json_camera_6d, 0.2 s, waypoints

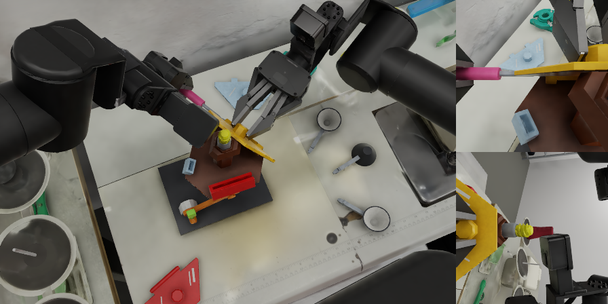R 29 -43 653, -63 77 -8, -77 -61 19, 22. L -82 -110 707, 27 -8 96, -57 79 22, 14. Camera 799, 0 -35 -94
{"right": {"position": [0.029, -0.043, 0.653], "rotation": [-0.096, -0.179, -0.979, -0.769, -0.611, 0.187], "gripper": 0.022}, "left": {"position": [-0.082, -0.110, 0.707], "rotation": [0.774, 0.611, -0.164, -0.574, 0.788, 0.222], "gripper": 0.014}}

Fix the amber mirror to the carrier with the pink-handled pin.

{"right": {"position": [0.029, -0.043, 0.653], "rotation": [-0.097, -0.180, -0.979, -0.770, -0.610, 0.188], "gripper": 0.000}, "left": {"position": [-0.074, -0.104, 0.706], "rotation": [0.769, 0.615, -0.174, -0.578, 0.785, 0.222], "gripper": 0.000}}
